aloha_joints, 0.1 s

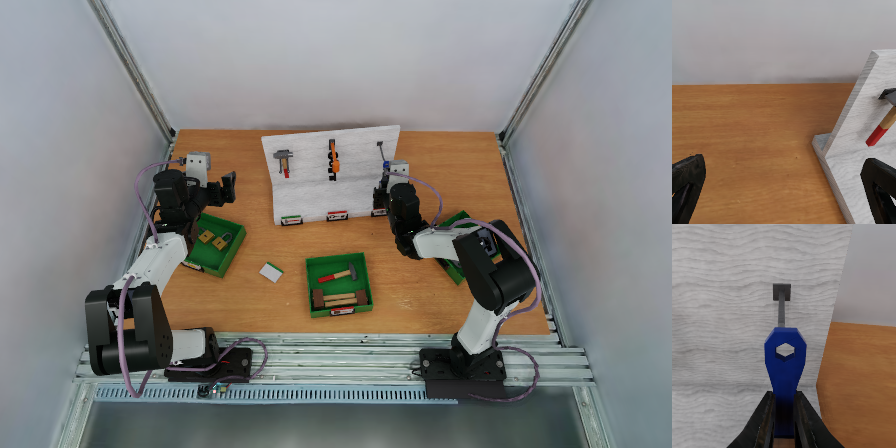R joints 28 101 45 43 20 4, 457 -135 156, 97 12 -23, 12 -99 0, 11. L joints 7 76 42 13 16 1, 415 306 213, 92 -17 -35, -15 -99 9, 92. Camera -156 5 951, 50 0 -86, 0 -100 1
[0.120, 1.319, 0.729, 0.225, 0.279, 0.011, 1.00, 0.480, 1.768, 0.777, 0.758, 0.347, 0.075, 0.12]

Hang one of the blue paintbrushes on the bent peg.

[0.120, 1.319, 0.729, 0.225, 0.279, 0.011, 1.00, 0.472, 1.794, 0.801, 0.763, 0.337, 0.076, 0.00]
